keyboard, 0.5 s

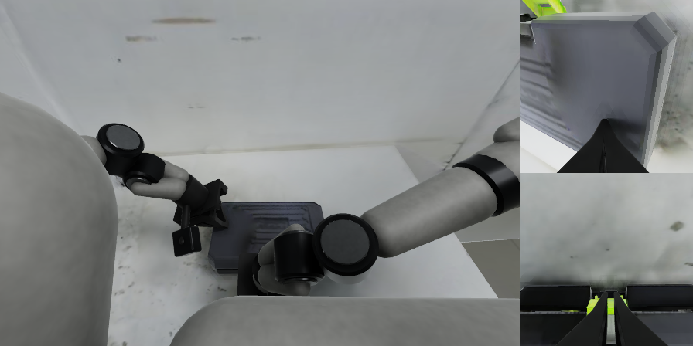R 14 479 186, -1 98 22, -100 -1 0, 5. L -77 457 305, 50 86 0, -86 50 2, 0. Base. Camera 543, 0 71 70, 100 1 0

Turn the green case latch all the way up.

R> a1 r11 w18
